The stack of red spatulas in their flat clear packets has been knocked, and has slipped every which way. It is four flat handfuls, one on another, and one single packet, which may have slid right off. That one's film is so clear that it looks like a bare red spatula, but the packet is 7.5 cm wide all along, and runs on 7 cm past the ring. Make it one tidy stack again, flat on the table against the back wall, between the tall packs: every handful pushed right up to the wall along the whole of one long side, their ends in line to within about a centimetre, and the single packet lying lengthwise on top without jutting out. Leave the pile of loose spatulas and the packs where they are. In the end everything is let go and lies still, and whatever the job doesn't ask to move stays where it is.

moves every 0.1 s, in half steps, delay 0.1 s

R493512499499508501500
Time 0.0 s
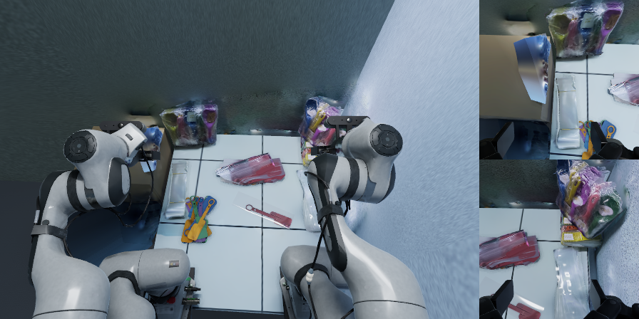C558 R570687377500587550600501499089e552645226 L411687373498587549600501502090e429646223

R487524496497516503500
R470552491495534509500
R456576489493550513500
R447596487491564516500
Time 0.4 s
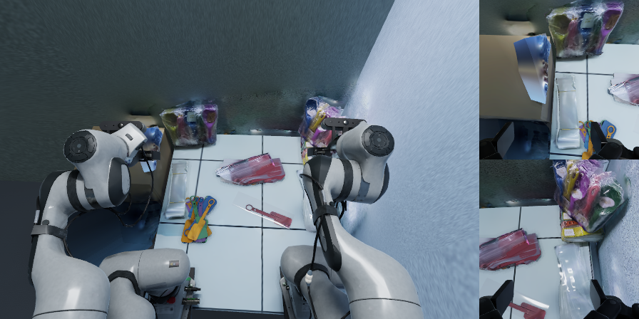C558 R567691376501588547599504490089e551645226 L411687373498587549600501502090e429646223

R447608484491572516500
R451612482491576516500
R453612484492578517500
R451610485491578519500
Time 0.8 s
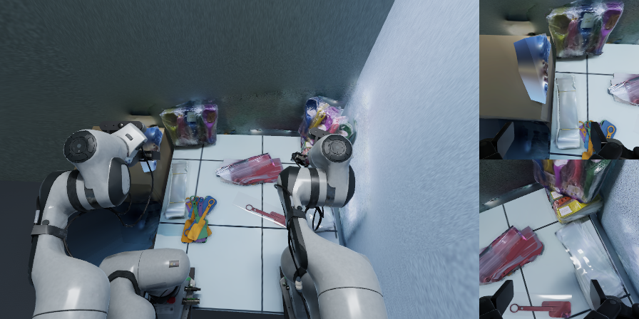C558 R557708373509592539589510456089e544644228 L411687373498587549600501502090e429646223

R449610488491576519500
R447610490491576519500
R444610492490576520500
R443612491490576520500
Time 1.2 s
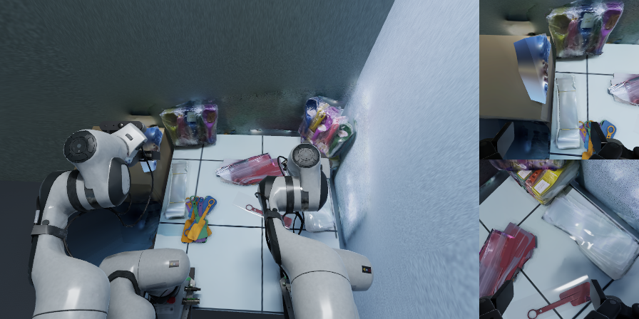C558 R547725369514595529564514425089e537642232 L411687373498587549600501502090e429646223

R442612493488576522500
R440614491488576522500
R439614493485576522500e457440618
R435614494485576522500e460440632
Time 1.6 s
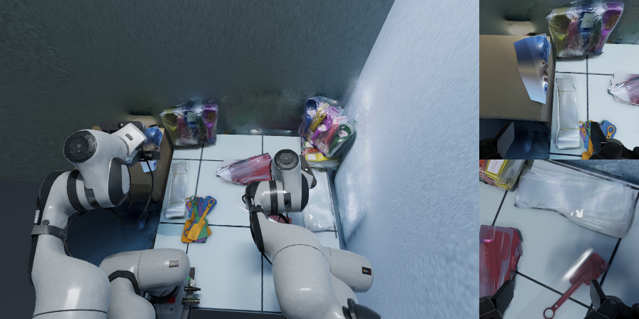C558 R538742366514597519530514406089e533634243 L411687373498587549600501502090e429646223

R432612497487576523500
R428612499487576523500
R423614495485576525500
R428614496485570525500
